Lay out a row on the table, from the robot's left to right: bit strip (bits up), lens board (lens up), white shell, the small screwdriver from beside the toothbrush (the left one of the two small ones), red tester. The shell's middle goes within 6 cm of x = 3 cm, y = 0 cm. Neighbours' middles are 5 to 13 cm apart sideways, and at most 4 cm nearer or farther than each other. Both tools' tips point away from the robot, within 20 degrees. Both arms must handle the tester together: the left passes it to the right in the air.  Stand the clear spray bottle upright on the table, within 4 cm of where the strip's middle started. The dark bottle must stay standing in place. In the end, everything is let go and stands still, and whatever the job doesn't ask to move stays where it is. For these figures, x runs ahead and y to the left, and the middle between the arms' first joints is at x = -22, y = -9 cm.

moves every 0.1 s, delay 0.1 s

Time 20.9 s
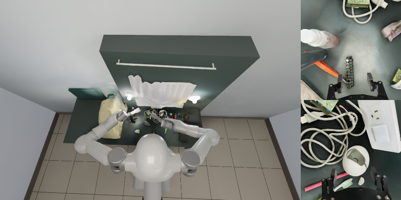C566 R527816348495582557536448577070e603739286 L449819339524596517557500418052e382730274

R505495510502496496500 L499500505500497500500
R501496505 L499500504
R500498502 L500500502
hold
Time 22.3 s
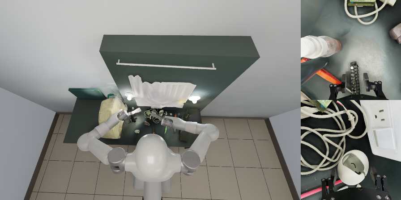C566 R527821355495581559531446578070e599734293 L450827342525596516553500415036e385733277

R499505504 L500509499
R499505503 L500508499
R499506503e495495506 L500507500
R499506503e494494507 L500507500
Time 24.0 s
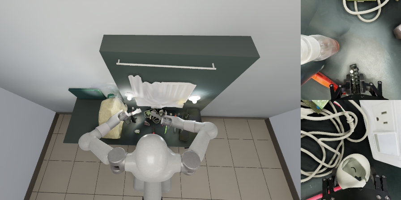C566 R527823356495581558531446578067e598731295 L449831341525596515552500415019e386734278

R494472484501495500490 L499482495500503500490
R490477477501491500490 L498486491500506500490
R489482472500490500490 L497490489500506500490
R485487473500489500490 L497494486501507500490
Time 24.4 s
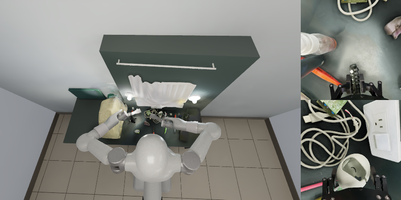C566 R523814347489581558523446581067e601727293 L449825338526596513547500412019e384731276

R480492473500486500490e499484505 L496498483500508500490
R480496476500487500490e496484507 L496500483499507500490
R477496479501486500490 L495499484500508500490
R472498478501485500490 L495499482500509499490
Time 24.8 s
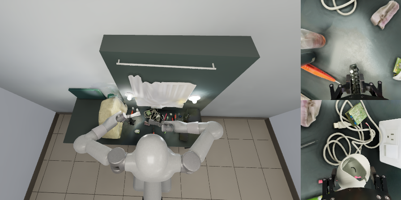C566 R516812337479581555508446584067e600722295 L447825332527596511537500407019e381728273

R476499480500487500490 L496499484500507500490
R475499480500487500490 L496500484500507500490
R473499478501485500490 L497499482500509499490
R475499479500486500490 L495500483499508500490
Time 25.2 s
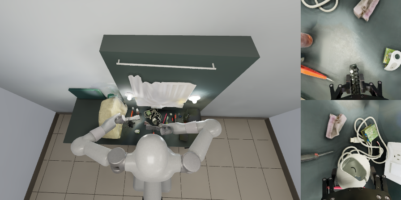C566 R506812329469581550491445583067e596720298 L445825326528596508526500403019e379726269

R476500479500487500490 L495499484499508500490
R473499478501485500490 L496499482500509500490
R475500478500487500490 L496499484500507500490
R476499480500487500490 L496499483500507500490
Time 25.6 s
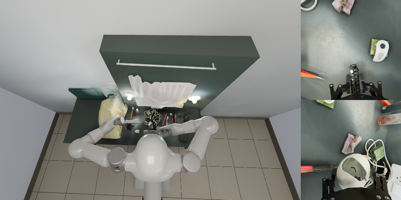C566 R496812320460581543476446580067e591717302 L443825319529596504515500401019e377724266

R473499477500485500490 L495499483500508500490
R476499479500486500490 L496500483499507500490
R477504480500487500490 L497503484500507500490
R478508482500488500490 L497505484500508499490
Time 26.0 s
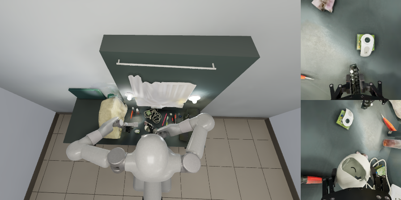C566 R487813312453581534462446575067e584716306 L442825314529596502504501400019e376722263

R480510483500489500490 L497506484499507499490
R488506489500493500490e493509502 L497504490499504500490
R495510494e499514499 L499506494
R498513499 L500508496
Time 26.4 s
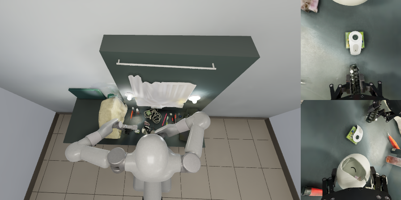C566 R482816307449581529454446570067e579718307 L441827310529596500497500400019e376722261

R500514499 L500508497
R499511498 L500507498
R499509498 L500506499
R499507499 L500505498
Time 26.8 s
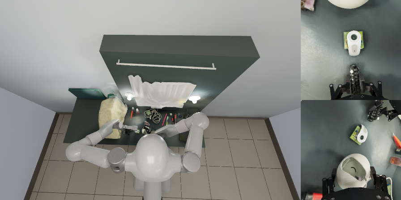C566 R482821307450581530454446570067e579722307 L441829309529596499497500400019e376722262

R499507498e503511497 L500505498
R499507499e504512497 L500505498
R500507499 L500505499
R500505500 L500503499
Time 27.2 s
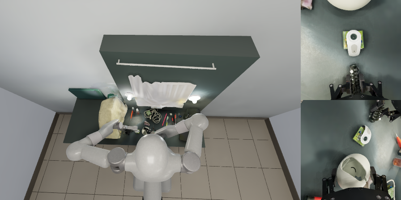C566 R482823307450581529454446570067e579724306 L441831309529596499497500400019e376723263

L501502499
hold
hold
hold
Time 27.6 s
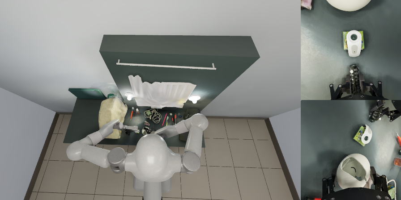C566 R481824307449581530454446570067e579725306 L441831309530596499497500400019e376723263

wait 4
R500500499500499500514 L499499500500500500518
R500499499 L499499500500500500518
R505493497 L500484499500500500516
R509486495 L500470499
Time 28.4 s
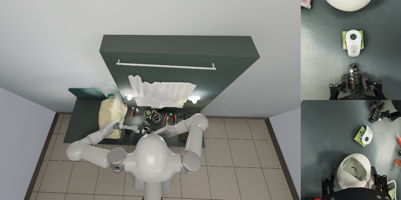C566 R482823306449581529453446570070e580724306 L440830308529596498497499400035e376722261

R511482496 L502468508503494498500
R512481497e520493493 L502474514505488496500
R514480500499503501500e525493489 L501485515506484495500
R514479503496505503500 L500493515506483495500
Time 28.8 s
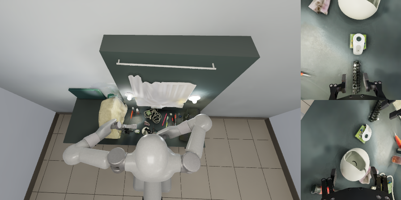C566 R487817303449581528454447571070e586721304 L441820313533594509512505401036e374719256

R513482507494507504500 L500499512505483495500
R511485511494508504500 L501500512506482495500
R510488513494508504500 L501501512506482495500
R509489513494508505500 L501501511505483495500
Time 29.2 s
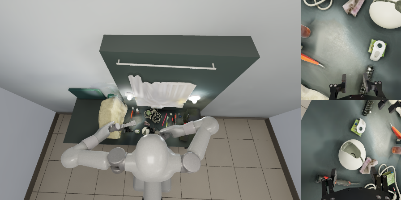C566 R491812305448582525464453580070e595718299 L441820319535590526538512408036e373718253

R509490514494508505500 L501501511505483495500
R510492514493508504500 L502501511505483495500
R509491514494508504500 L502501511505483494500
R509491515494508504500 L503501511505483494500
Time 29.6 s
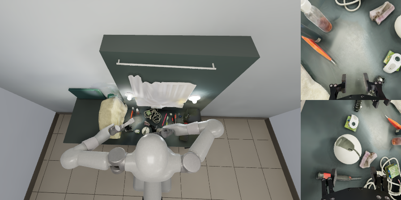C566 R495809309446581522475460588070e601717295 L441820325533584542561515423036e373718252

R509491514493508504500 L503502511505483495500
R509491515494509504500 L504502510505484494500
R509490514494508504500 L504501510505484494500
R509491513494508504500 L502502511505483494500
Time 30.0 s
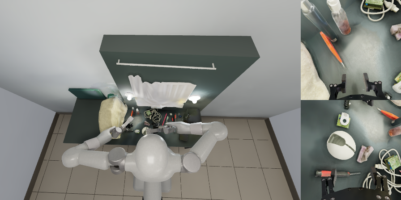C566 R498807313444581518487470595070e606717291 L441820331526578557580515442036e374721254

R509491514494508504500e512503487 L504502511505483494500
R509491513494508504500e511503487 L503502511505483495500
R509492512493509505500 L503502511505483495500
R509492512493508504500 L503502512506483494500e507523507
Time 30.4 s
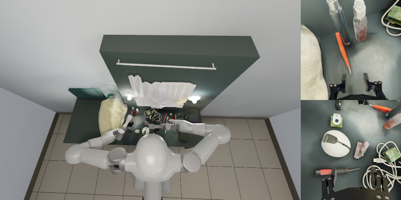C566 R501804317442580516499480598070e610717287 L441820336515571569593513466036e376727258

R510492513494508504500 L503502513506483494500e508525506
R509492514494508504500 L502503512505482494500
R506494510497505502500 L502502507503490496500
R505495509497504502500 L503501506502492497500
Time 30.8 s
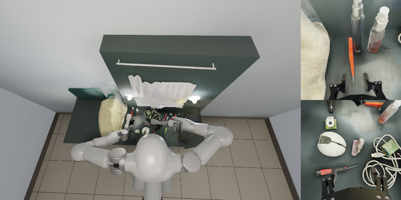C566 R504802321440579515509489599070e612717284 L442821341505565576599508487036e379736261

R506494508496505503500 L500500509503489497500
R507494510497505503500 L503500509504489496500
R504496506498503501500 L501500505502494498500
R503496505498503501500 L501500504502495498500
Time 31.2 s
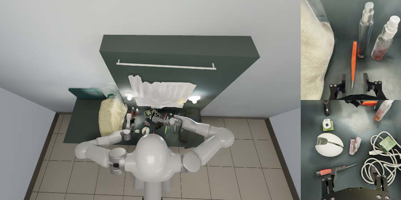C566 R506801323439578513515495599070e613716282 L442821343497562578600504500036e382740263

R503495506498503502500 L499499506503493498500
R504495507498504502500 L501500507503492497500
R505495507498504502500 L501500507502492497500
R504496506498503501500 L501500505502494498500
